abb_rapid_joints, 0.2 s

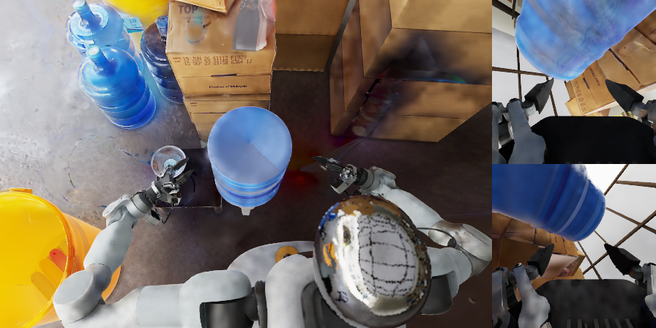R joints -45 40 -19 77 -82 8 78, 402 -123 491, 26 85 46, -64 -21 74, 90. L joints 44 -13 26 -78 66 8 -82, 419 312 535, 47 -83 29, 75 21 -63, 90. Camera 33 169 1514, 35 -4 -94, -10 -99 0
T_ROB_R: MoveAbsJ [-45.4,39.5,-19.4,77.4,-81.7,7.7,78.2], vmax, fine, tool0;
T_ROB_R: g_MoveTo 89.7;
T_ROB_L: MoveAbsJ [43.6,-12.8,26.3,-78.5,66.0,7.8,-81.9], vmax, fine, tool0;
T_ROB_L: g_MoveTo 90.2;

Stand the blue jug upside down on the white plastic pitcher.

T_ROB_R: MoveAbsJ [-45.5,39.5,-19.4,77.6,-81.7,7.5,78.1], vmax, fine, tool0;
T_ROB_R: g_MoveTo 90.3;
T_ROB_L: MoveAbsJ [43.6,-12.8,26.2,-78.5,65.9,7.8,-82.0], vmax, fine, tool0;
T_ROB_L: g_MoveTo 89.6;
